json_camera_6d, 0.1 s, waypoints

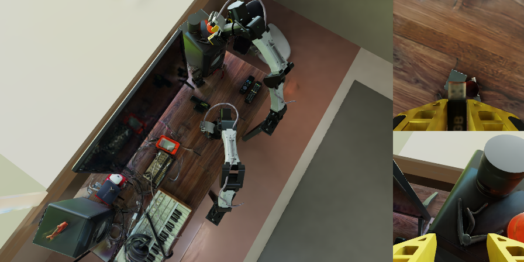R 76 -473 997, -74 -14 66, 32 -93 16, 41. L 79 6 1184, -41 11 90, 20 -96 21, 14. Camera 1251, 0 -20 -98
{"right": {"position": [0.076, -0.473, 0.997], "rotation": [-0.595, -0.336, -0.730, 0.325, -0.932, 0.163], "gripper": 0.041}, "left": {"position": [0.079, 0.006, 1.184], "rotation": [-0.888, -0.270, -0.374, 0.200, -0.956, 0.214], "gripper": 0.014}}

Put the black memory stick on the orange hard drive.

{"right": {"position": [0.075, -0.473, 0.997], "rotation": [-0.599, -0.344, -0.723, 0.333, -0.928, 0.166], "gripper": 0.042}, "left": {"position": [0.079, 0.006, 1.183], "rotation": [-0.890, -0.264, -0.371, 0.203, -0.960, 0.195], "gripper": 0.000}}
